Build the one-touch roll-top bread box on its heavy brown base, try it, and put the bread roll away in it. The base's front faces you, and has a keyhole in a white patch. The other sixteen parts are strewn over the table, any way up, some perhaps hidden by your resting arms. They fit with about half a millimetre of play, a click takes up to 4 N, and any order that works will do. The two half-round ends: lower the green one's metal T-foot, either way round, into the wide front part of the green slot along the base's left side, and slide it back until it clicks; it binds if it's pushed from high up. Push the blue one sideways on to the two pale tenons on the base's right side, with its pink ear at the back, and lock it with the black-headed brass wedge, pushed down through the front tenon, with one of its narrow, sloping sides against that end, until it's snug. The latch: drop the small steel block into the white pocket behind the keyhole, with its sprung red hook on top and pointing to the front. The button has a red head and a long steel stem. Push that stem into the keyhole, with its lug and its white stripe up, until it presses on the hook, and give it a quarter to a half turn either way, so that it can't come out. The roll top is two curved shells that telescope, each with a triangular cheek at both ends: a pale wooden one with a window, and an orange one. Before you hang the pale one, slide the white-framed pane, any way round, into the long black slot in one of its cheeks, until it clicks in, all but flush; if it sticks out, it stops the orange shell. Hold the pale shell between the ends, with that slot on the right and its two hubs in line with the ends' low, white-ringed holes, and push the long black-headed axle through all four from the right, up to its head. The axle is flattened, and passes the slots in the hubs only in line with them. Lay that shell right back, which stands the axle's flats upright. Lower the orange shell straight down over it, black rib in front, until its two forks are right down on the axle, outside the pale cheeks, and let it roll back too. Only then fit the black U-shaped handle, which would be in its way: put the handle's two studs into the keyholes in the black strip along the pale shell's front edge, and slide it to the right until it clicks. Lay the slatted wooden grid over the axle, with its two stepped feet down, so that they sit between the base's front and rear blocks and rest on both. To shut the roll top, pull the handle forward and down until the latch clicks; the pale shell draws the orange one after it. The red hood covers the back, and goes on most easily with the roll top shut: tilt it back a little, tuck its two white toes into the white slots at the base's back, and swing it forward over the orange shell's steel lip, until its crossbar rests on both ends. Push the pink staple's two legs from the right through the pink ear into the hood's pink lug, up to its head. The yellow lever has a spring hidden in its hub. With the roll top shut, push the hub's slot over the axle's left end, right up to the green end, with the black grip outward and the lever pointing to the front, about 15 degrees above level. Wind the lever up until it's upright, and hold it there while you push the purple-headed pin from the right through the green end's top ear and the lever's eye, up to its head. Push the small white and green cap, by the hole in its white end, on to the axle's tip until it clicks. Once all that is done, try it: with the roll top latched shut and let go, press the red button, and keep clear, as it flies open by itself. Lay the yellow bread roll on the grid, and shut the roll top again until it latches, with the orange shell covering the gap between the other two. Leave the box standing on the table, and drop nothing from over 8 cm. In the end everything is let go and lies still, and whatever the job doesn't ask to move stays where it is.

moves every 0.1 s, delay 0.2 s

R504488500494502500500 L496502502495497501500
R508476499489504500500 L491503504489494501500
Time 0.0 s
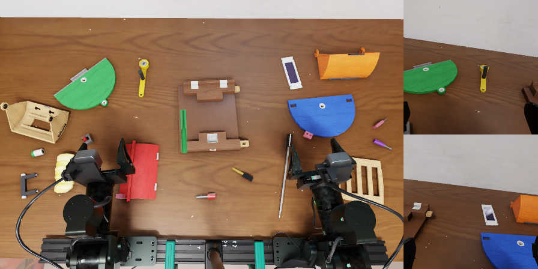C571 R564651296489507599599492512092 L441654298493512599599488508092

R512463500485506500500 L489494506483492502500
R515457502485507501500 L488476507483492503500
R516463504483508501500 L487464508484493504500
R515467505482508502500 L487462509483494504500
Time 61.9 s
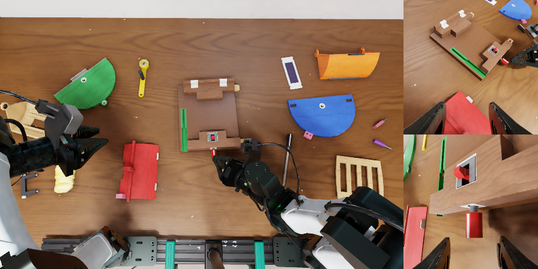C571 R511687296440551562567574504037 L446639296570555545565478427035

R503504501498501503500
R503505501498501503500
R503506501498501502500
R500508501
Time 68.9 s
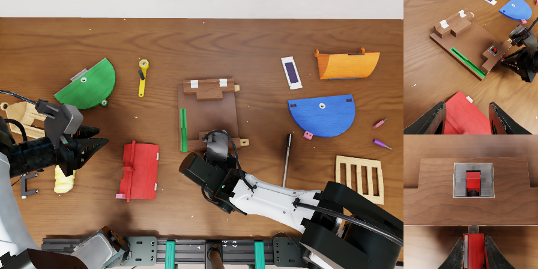C571 R508692300498578563600499505014 L446639296570555545565478427035

R501501503504501482490
R501501503504501483490
R501501503504501483490
R501501503504501484490
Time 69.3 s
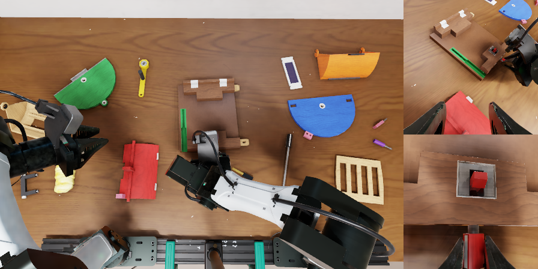C571 R509692300512577563598480506014 L446639296570555545565478427035

R501501503504501484490
R501501503504502484490
R501501503505502484490
R501501504505502484490
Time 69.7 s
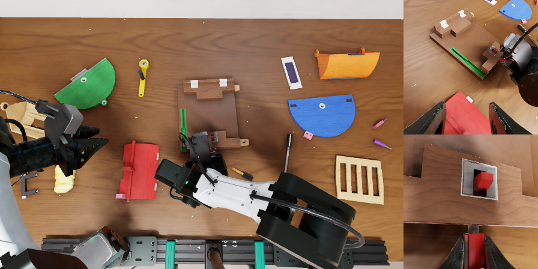C571 R509691300528572564590458507015 L446639296570555545565478427035

R501500504506501484490
R500500504506501484490
R500500504506501484490
R500500504506501484490
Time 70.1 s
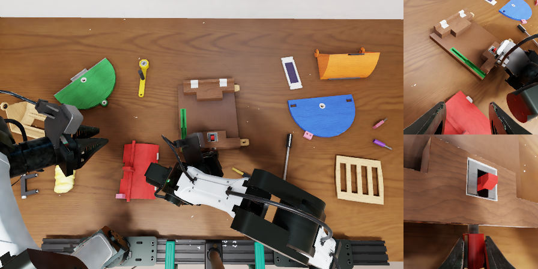C571 R509691300540565564581442507015 L446639296570555545565478427035

R500500504507501485490
R500500504507500485490
R500500504507500485490
R500501504507500490490
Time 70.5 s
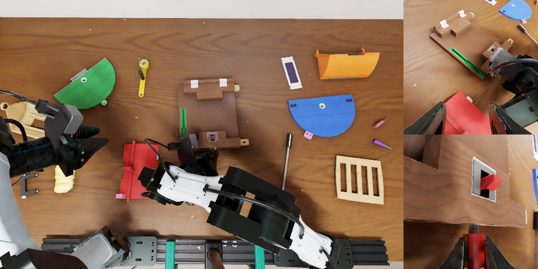C571 R510691300553556564568427508015 L446639296570555545565478427035

R500501504507500496490
R500501504506500499490
R500501504505499499490
R500501504504499499490
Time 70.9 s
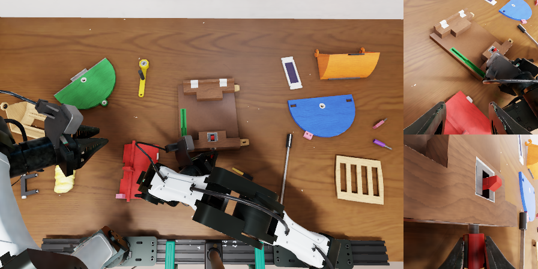C571 R510691300560547565558419506015 L446639296570555545565478427035

R500501504504499499490
R500500503504499499490
R500500502
hold
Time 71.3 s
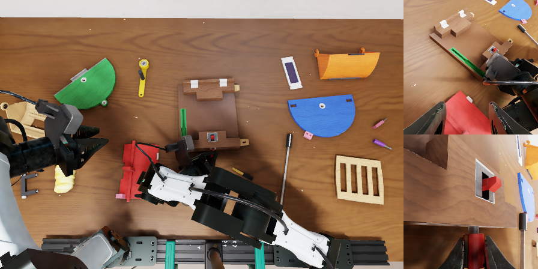C571 R510691300560545566557418504015 L446639296570555545565478427035

hold
hold
hold
hold
